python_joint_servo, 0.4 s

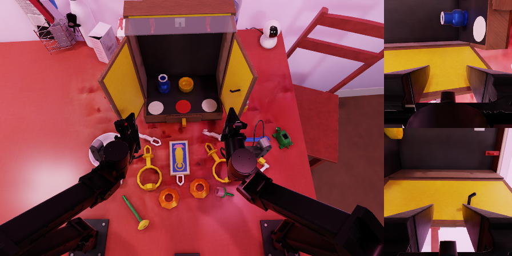R joints 44 76 29 47 43 90, 337 -131 231, 100 4 -1, 1 1 100, 40. L joints -35 70 26 27 -27 -99, 341 166 169, 96 -10 -26, -26 0 -97, 54. Camera -5 -4 861, 43 -2 -90, 0 -100 2
right.servo_j([0.768, 1.323, 0.502, 0.821, 0.750, 1.565])
right.gripper.move(0.040)
left.servo_j([-0.607, 1.221, 0.457, 0.472, -0.475, -1.733])
left.gripper.move(0.054)

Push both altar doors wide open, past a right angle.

right.servo_j([0.544, 1.372, 0.537, 0.842, 0.504, 1.566])
left.servo_j([-0.275, 1.206, 0.437, 0.519, -0.142, -1.614])
